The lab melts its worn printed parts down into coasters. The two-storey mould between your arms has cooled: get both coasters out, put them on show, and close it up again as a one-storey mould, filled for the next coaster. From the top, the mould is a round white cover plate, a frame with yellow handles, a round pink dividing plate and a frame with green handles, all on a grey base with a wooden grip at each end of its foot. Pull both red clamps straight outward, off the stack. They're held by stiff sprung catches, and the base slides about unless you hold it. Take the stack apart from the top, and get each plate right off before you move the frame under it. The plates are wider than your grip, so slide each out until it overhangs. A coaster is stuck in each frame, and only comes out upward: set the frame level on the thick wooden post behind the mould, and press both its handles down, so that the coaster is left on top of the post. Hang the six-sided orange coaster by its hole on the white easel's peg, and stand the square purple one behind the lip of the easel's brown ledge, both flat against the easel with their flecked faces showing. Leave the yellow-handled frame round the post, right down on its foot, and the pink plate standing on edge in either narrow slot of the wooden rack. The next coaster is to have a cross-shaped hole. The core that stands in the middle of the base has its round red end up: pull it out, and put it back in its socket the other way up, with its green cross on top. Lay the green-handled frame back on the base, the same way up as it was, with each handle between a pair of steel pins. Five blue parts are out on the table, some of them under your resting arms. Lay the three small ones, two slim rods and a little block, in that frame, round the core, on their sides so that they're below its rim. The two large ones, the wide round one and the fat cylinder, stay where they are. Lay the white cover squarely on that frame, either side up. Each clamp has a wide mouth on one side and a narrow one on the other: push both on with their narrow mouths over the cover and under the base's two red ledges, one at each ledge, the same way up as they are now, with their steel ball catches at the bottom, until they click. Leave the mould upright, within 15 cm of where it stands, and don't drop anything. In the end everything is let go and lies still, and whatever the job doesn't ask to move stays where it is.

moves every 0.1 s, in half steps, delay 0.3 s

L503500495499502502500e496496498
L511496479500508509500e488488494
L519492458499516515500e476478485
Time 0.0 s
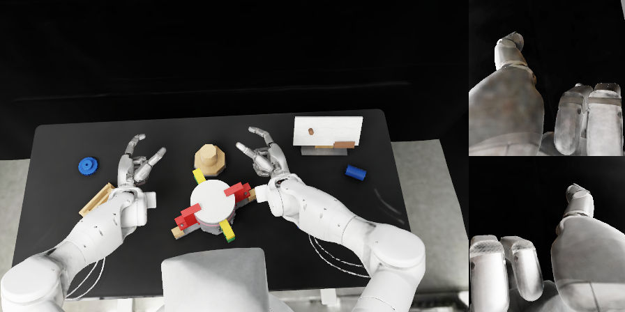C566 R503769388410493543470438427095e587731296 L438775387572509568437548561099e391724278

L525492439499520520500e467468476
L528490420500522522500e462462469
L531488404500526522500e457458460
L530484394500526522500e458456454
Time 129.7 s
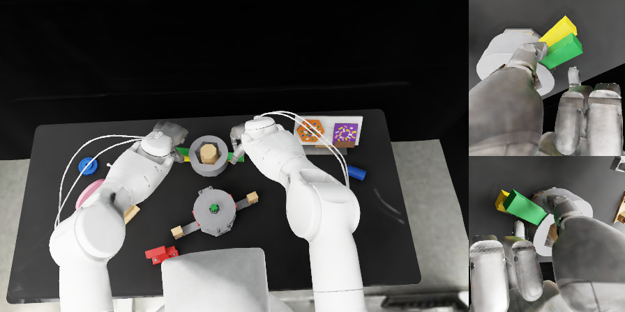C566 R498790387485595472489470405039e541697315 L454791392500600504498496600040e425701303

R502502501498500499460 L502500501501500503460
R500502500498500499483 L500500500500502500484
R501502498500500500483 L501500498500502500484
R501502498500500500483 L501502498500500500484
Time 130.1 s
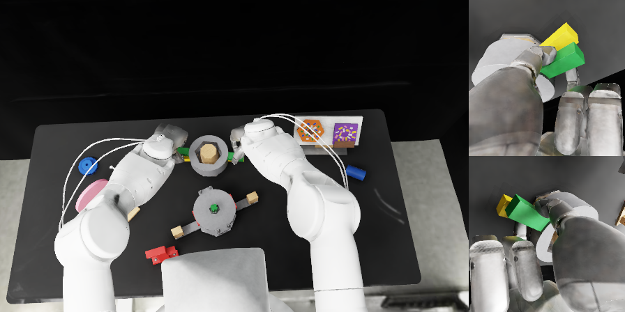C566 R498793388485595472489470405021e542700315 L454794393499600505497495600020e426703303

R501456498 L500456500
R501410498 L500408500
R501408471502510501490 L503406486503508499490
R505436433501518503490 L507436461501518498490
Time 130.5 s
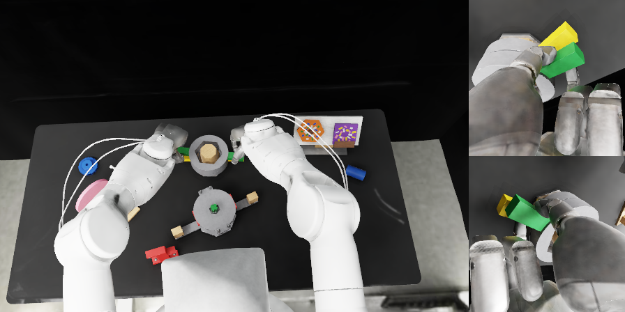C566 R498790386486595471489469405021e544696314 L455792391498600503498497600020e425699302

R506444422501520503490 L510444454501520498490
R505442424502520501490 L509442455502520501490
R502442425500520500490e541428463 L509442455502520501490
R502442425500520500490e533430458 L512442454501520498490e464452470
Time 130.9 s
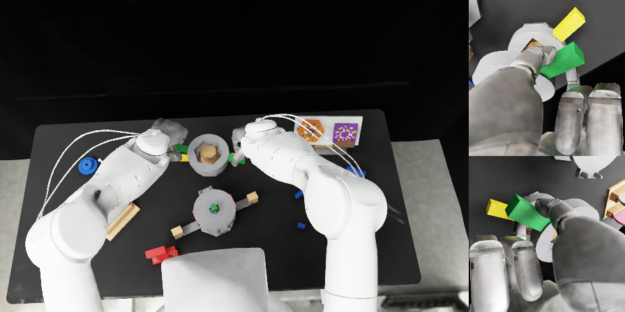C566 R499776377483595473481470407021e550680311 L456777386499600504507496600020e419687300

R503466459502512501490 L506466476501510498490e475478483
R500490491 L499488497
hold
hold
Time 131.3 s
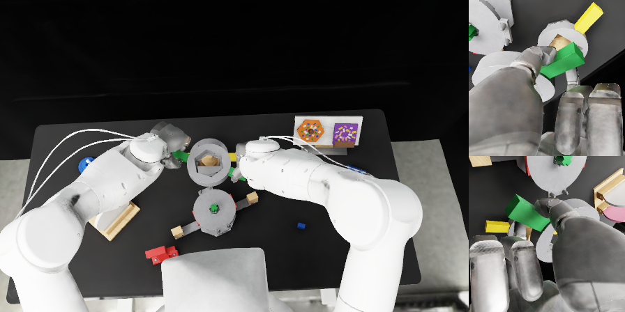C566 R499766362480595475468470410021e557666304 L458767377499600504520496598020e413676295

hold
R498502490500506500490 L503504499500508500490
R498506479500514500490 L505508498500514500490
R498510474501516498490 L508510497501516498490
R498510474501516498490e462472487 L508510497503516499490
R498506479500514500490e454470485 L506508496500514500490
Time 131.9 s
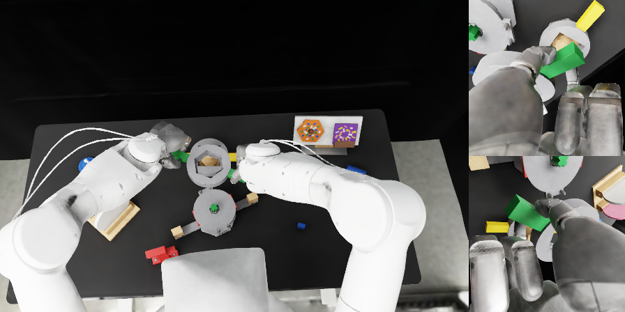C566 R499766359478595477463470412021e556663303 L459767376500600504526496597020e412676295

R495504479501512498490 L506508496500514500490
R497508476501514498490 L507510495501514498490
R496510473501516498490 L509512496501516498490
R495510475500516500490e467484490 L509510496500516500490
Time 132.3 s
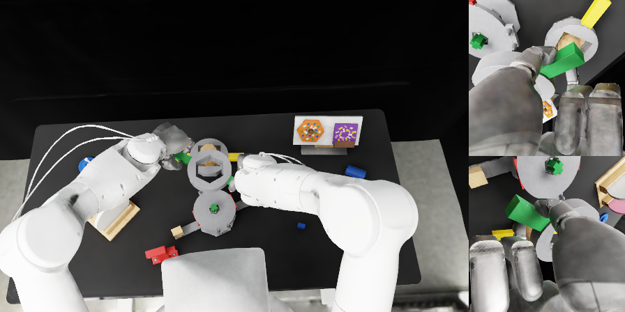C566 R498767354476595480454471416021e551660301 L460768376501600505536495593020e413678295

R497506480500512500490e463484488 L506508496500512500490
R497506480501512498490 L508508497501514498490
R495510475501516498490 L509510496500516500490
R493510474501516498490 L510512494500516500490
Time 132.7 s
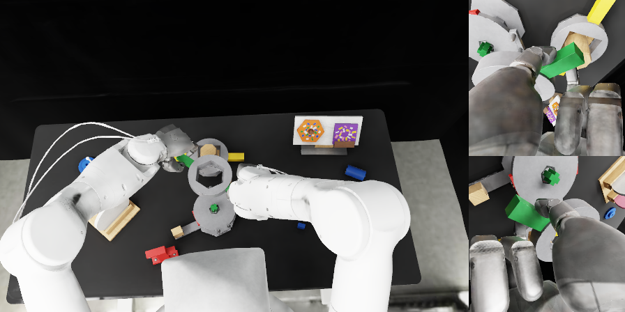C566 R497769349474595483445471422021e547658300 L462770375502600505546494589020e413680296

R493510474501516498490e472494493 L510512494501516498490
R496508482500512500490e471492492 L507508495500512500490
R496506482500512500490 L509508496502512501490
R494508477501516498490 L512510495503516499490
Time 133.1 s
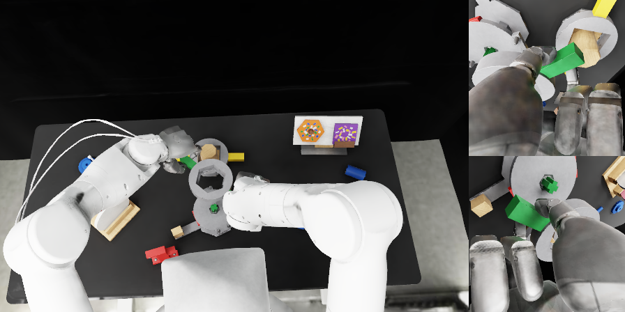C566 R496771345473595486436472428021e544657299 L463772374504600505555494583020e414681297

R491510473501516498490 L513512493501518498490
R490510475500516500490 L511512492500518500490
R495508484500512500490 L508508493500512500490
R495508484501512498490e472498493 L510508494500512500490
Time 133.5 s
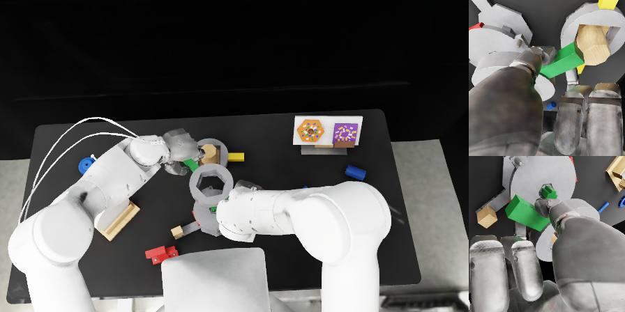C566 R495773340472596490429473435021e540657298 L465774373505600506564493577020e415683298

R493508478501514498490e466498492 L513510493500516500490
R493508478501514498490 L513510491500516500490
R492508480500514500490 L511508492500514500490
R493508483500512500490 L510508494500512500490
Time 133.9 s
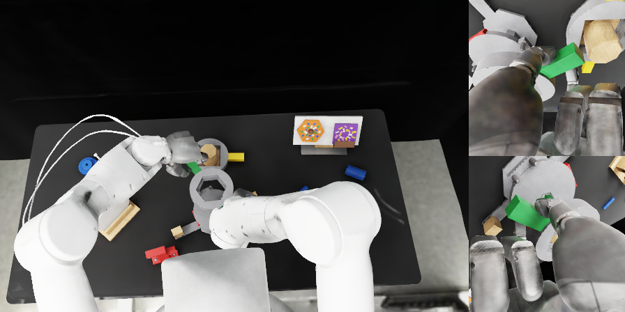C566 R493775335472596493421473444021e536657298 L468776371505600505573493568020e417686299

R497506489500506500490e478496491 L506506496501508498490
R498504490500504500490e475494487 L504506493501506498490
R497504487501504498490 L505504489
R497504487 L505504489500504500490
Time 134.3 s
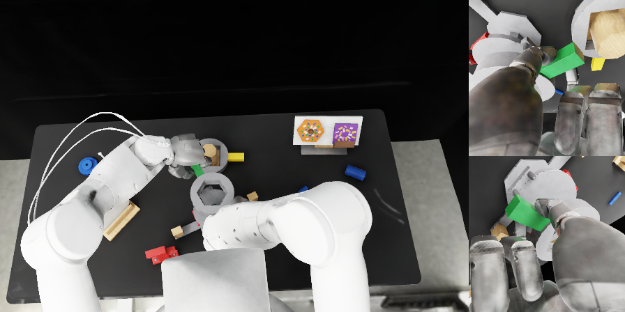C566 R492776332471596496417473451021e533658298 L469777370506600505578492562020e418687300

R497504487500504500490 L505504491
R497504489 L504504493500504500490
R498504490500502500490 L504504493
R498504490500504500490e490500497 L504504493500504500490e492508498
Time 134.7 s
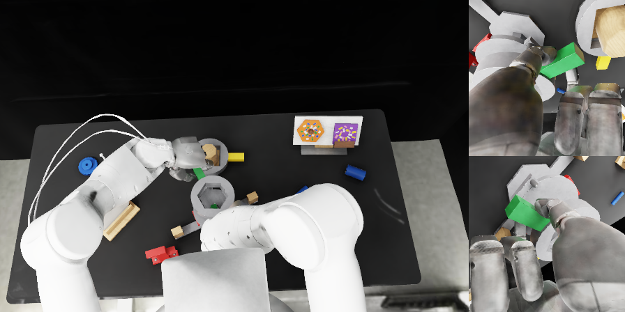C566 R492777330472596497416474453021e530658297 L470778368507600505580492560020e418687300

R497504492e490500497 L503504495e492508498
R499502493 L503504495500502500490
R499502493500502500490 L503502495
R496502494 L503502495500504500490
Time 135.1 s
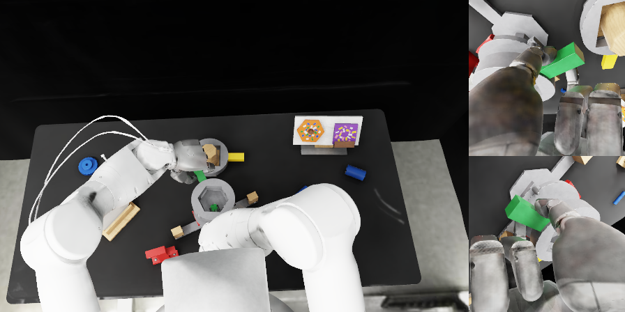C566 R491778328472596497414474456021e529658297 L471779367506600505581492558020e418688300

R496502494500502500490 L503502495
R499504493 L503504495
R499504493500502500490 L503504495501502498490
R499502493 L503502495501504498490
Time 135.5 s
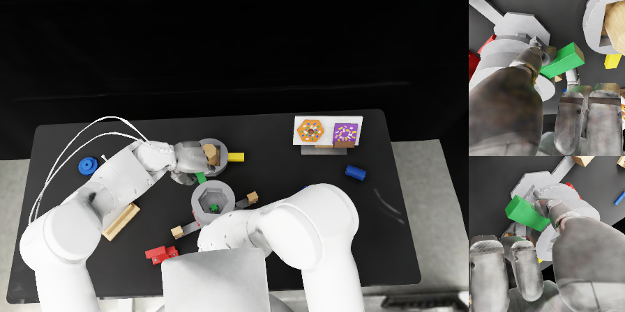C566 R491778326472596498414474457021e528659297 L471779365506600505582492556020e417688300

R497502492500502500490 L503502495
R497502492 L504504493
R498502495 L502502496
hold
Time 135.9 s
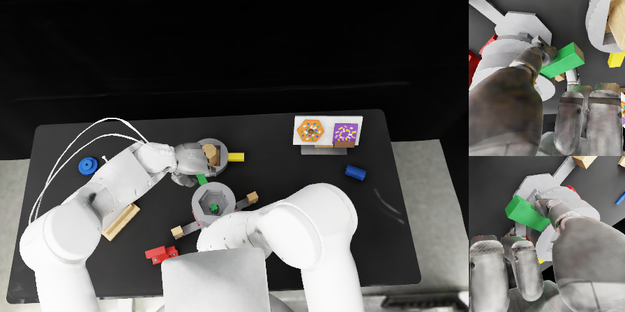C566 R491779325472596498413474458021e528659297 L472780364507600505583491555020e417688300

hold
hold
hold
R498504499502502501490 L500504500500502500490
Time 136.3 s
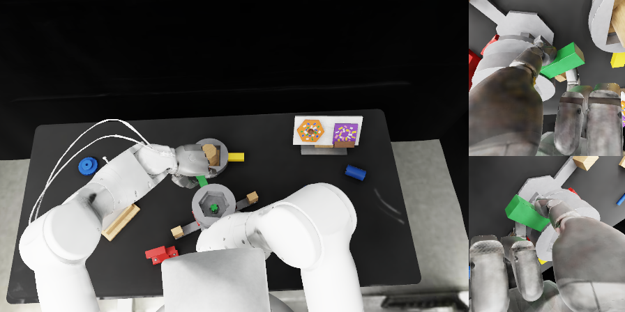C566 R491779324472596498413474459021e528660298 L472780364507600505583492554020e417688300

R496506498 L501508498
R499504497 L501508498
R500506500502500501490 L502506501
R500508500 L502508501
R500508500 L501508498
R500508500 L500508500
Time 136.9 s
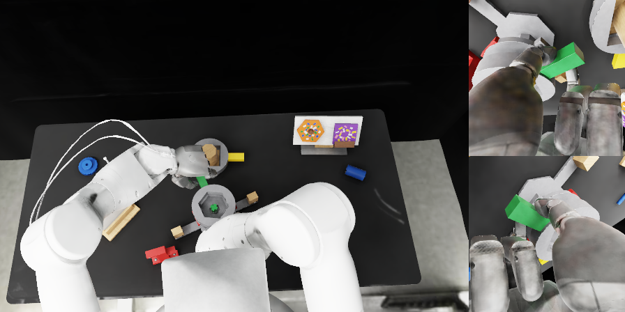C566 R491780324472596500412474459021e528661299 L472782364507600505584492554020e417689300

R500508500 L502508501
R500504500 L503506499
R500504500501500503490 L500506500
R500506500 L500508500
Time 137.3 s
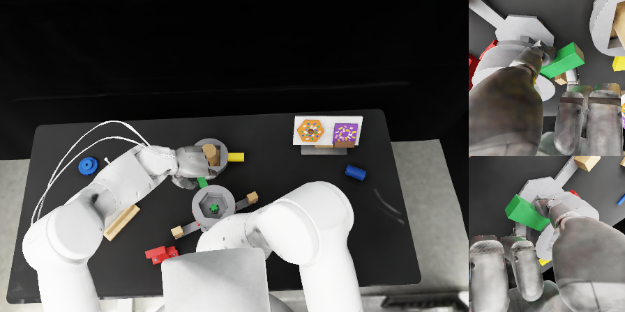C566 R491782324471596500413474459021e528662300 L472783364507600504584492554020e418690300

R500508500e491504500 L501508498
R500508500e489504499 L502508501
R500508500 L502508501
R500506500 L501506498
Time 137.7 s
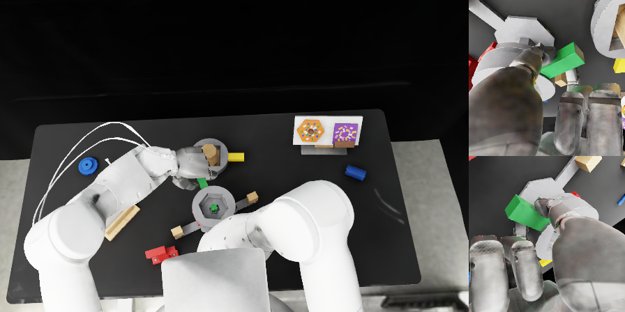C566 R491783324470595501413473459021e528664301 L472785363507600504584492554020e418691300

hold
hold
hold
hold
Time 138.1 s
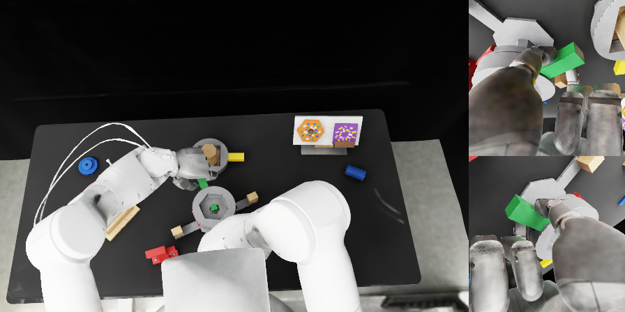C566 R491784324470595501413473459021e527664301 L472786364507600505584491554020e418692300

R500500500500500500521 L500502500498502499522
R500500500500500500521 L500502500498502499522
R501500498500500500515 L501502498500500500516
hold
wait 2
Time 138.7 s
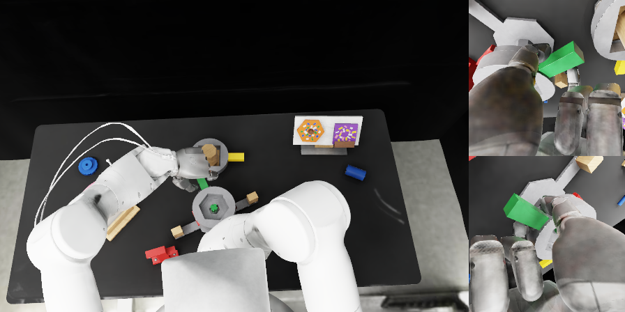C566 R490784324470595501413473459035e527664301 L473786363508600504584491553035e418692300

hold
R503454499498500508500 L500452500
R506406501495500518500 L500406500
R504434506498500513500 L499432506
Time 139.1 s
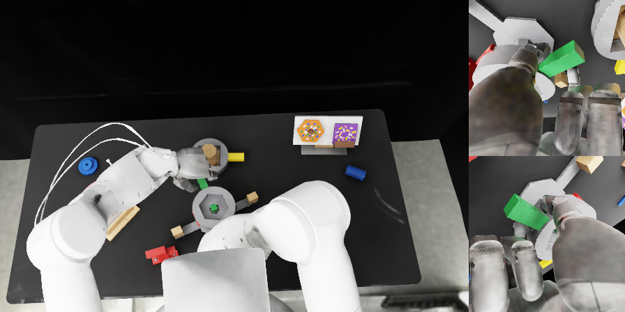C566 R490784324470595501413473459035e529662299 L473786363508600504584491553035e418690300

R501484503 L498484504
hold
hold
hold
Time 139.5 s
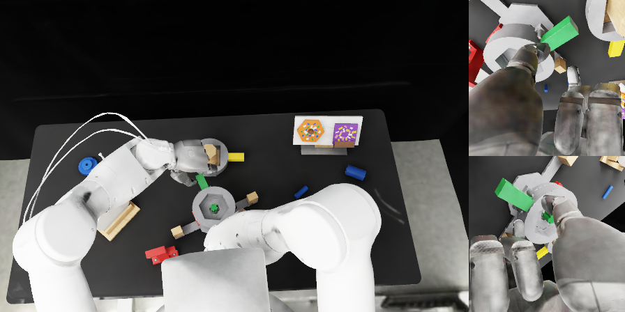C566 R491772324463593499415466459035e536655296 L473774364508600505584491553035e416684299

hold
L499502506500494500500e500502500
L495504522500482496500e502506501
L487508543500464491500e503512504
L474516563500446491500e504518505
L456522577498432490500e506522505
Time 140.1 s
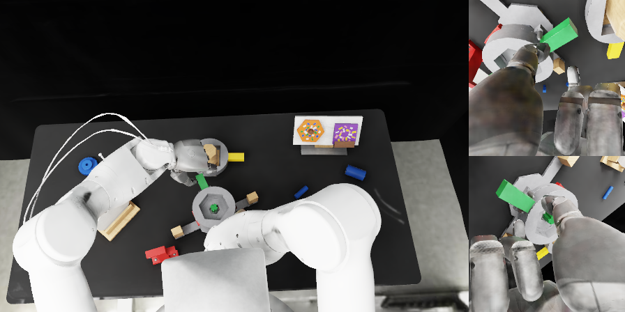C566 R491773324463593499415466459035e536655296 L472774366509599505580490559035e416685299

L437528580497424492500e506526505
L415536578496416494500e506530505
L396544568494412495500e506532505
L383546548491412500500e506532505
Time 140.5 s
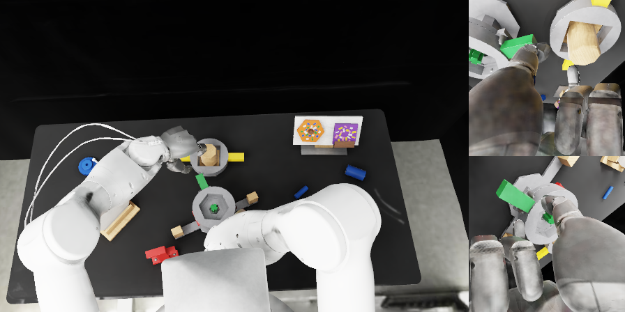C566 R491773324463593499415466459035e536655296 L465777380513599509549486586035e417689299

L377550529490412502500e507530504
L381550509487418503500e507530504
L391548489485426503500e505528503
L408540478487438504500e504524500
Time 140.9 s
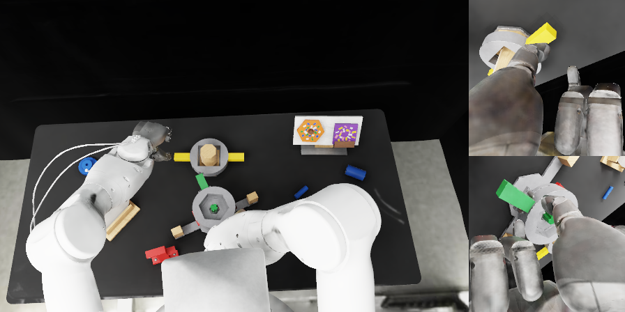C566 R491773324463593499415466459035e536655296 L437788394507599511475491596035e418696301

L426534473487450504500e504520500
L447524475489462503500e504514500
L474514485495480502500e502506501
L492506494498494499500e500502500
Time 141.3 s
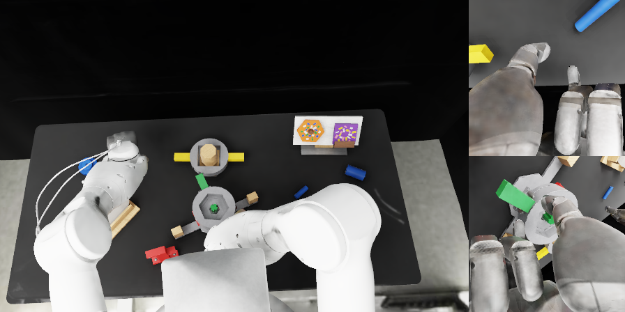C566 R491773324463593499415466459035e536655296 L418796391501600504436498577035e419700301

hold
hold
hold
hold
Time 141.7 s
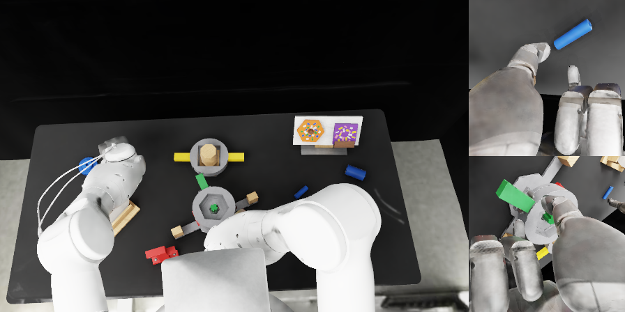C566 R491773324463593499415466459035e536655296 L413799388500600500426500567035e419702301

R501500507503498499500e500500500
R502500523508496502500e501504503
R501500546514492503500e503508508
R505500565520486501500e505512512
R510500581524482501500e508516515
R513500594527478500500e510518516
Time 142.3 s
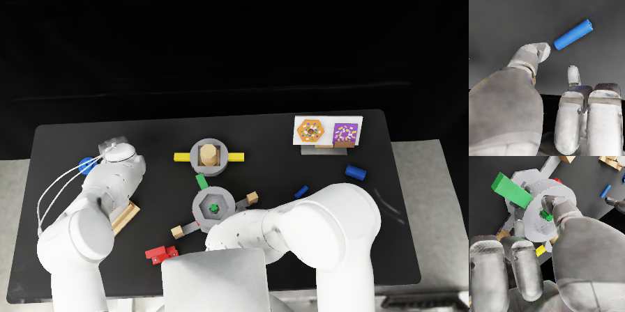C566 R491773327462593502417467455035e536655297 L413798388500600500426500567035e419702301

R519498599530474498500e511522519
R525500600533468497500e512524520
R532502595533464492500e512528520
R537506586531460487500e514528521
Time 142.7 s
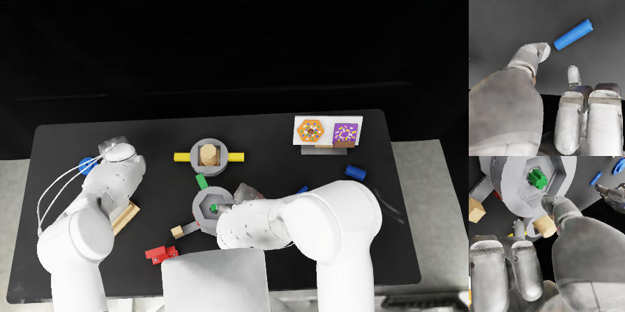C566 R493772346461591514425477437035e538659300 L413798388500600500426500567035e419702301

R542510576531454484500e514530521
R548518560525450481500e514532521
R555526542521448477500e515532519
R561534525516446472500e516534517
